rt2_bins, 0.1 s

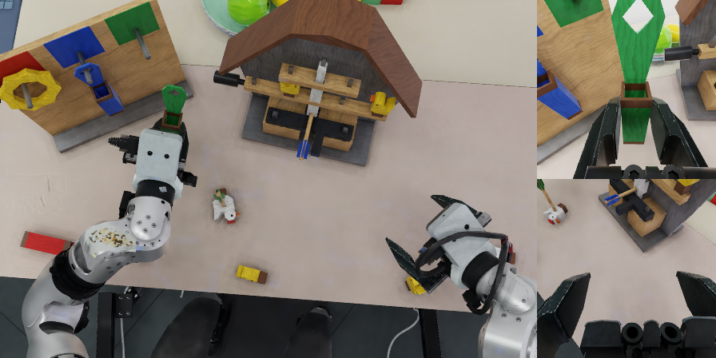R 261 -237 142, 59 54 -60, 72 -69 8, 82. L 371 105 141, 94 -1 -33, -7 -98 -18, 25. Camera 141 -49 820, 24 2 -97, 7 -100 0

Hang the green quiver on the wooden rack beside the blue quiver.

0 128 128 128 128 128 128 0 130 123 130 123 119 139 255
